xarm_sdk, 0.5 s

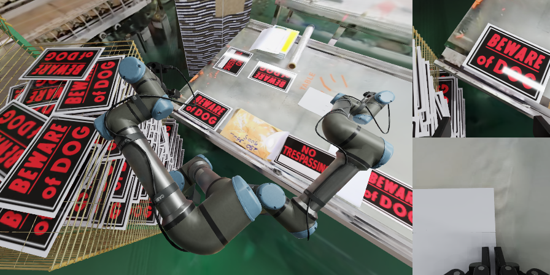R 674 -896 16, 36 -22 -91, -53 -85 -1, 9. L 375 295 410, 47 -1 -88, 1 -100 2, 88. Camera -110 9 983, 44 11 -89, 13 -99 -6
right.set_servo_cartesian([674.1, -895.8, 15.5, -179.6, -24.9, -32.3])
right.set_gripper_position(83)
left.set_servo_cartesian([374.6, 294.9, 410.3, 178.9, -27.7, 1.0])
left.set_gripper_position(850)

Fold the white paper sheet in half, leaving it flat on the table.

right.set_servo_cartesian([675.6, -892.7, 47.6, -179.6, -24.9, -32.3])
right.set_gripper_position(3)
